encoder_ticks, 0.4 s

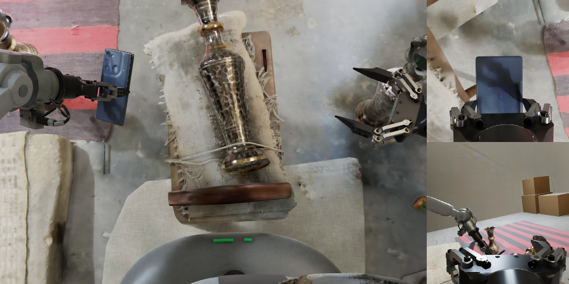R joints -69 48 43 107 42 -18 -67, 414 -161 545, 37 93 -6, 92 -38 -13, 97. L joints -6 -23 67 -83 85 -32 -11, 519 287 275, 33 -47 -82, 32 87 -37, 80. Camera 114 48 1273, 28 1 -96, 3 -100 0
1258,2599,2538,3262,2525,1839,1289,97,1983,1783,2811,1099,3021,1687,1918,80

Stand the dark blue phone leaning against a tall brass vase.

1274,2600,2524,3257,2530,1831,1288,97,1942,1789,2806,1082,3115,1695,1789,64
